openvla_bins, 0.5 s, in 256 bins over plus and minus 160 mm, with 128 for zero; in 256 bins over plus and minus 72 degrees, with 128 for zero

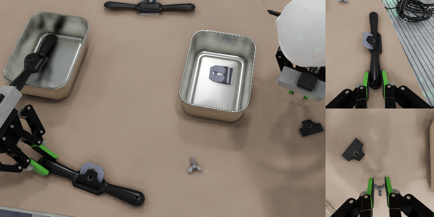R 270 -39 878, -1 54 84, -91 -36 22, 24. L -212 96 812, 65 60 46, -37 79 -50, 26. Camera 752, 0 -54 -84

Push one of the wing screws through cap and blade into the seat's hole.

67 135 82 110 121 131 22 128 128 128 128 128 128 22
